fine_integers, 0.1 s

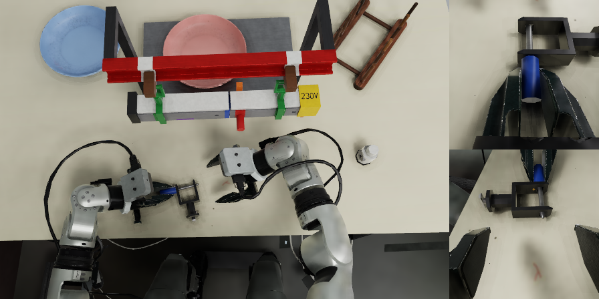R 296 1 46, -26 81 -52, 96 27 -6, 71. L 280 103 11, 21 -85 -49, -96 -27 7, 14. Camera 136 -21 830, 28 1 -96, 2 -100 0
29564,70,4586,-13594,-17267,-6908,7117,28040,10285,1099,18330,-13269,10072,1400

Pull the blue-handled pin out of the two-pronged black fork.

29500,211,4399,-13608,-17234,-6909,7182,28049,10272,1142,18300,-13260,10102,0
